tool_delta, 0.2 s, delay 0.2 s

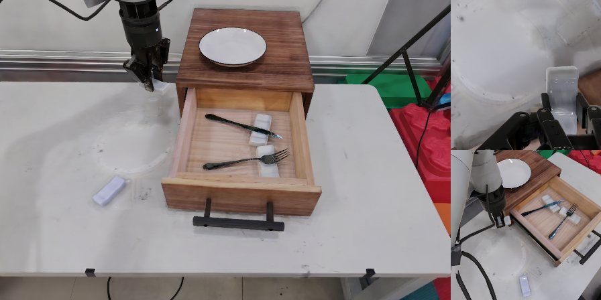R -166 465 598, 0 100 0, 48 0 88, 32. Camera 622, 1 77 64, 100 -1 0

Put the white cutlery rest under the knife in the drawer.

R440508482499500482468
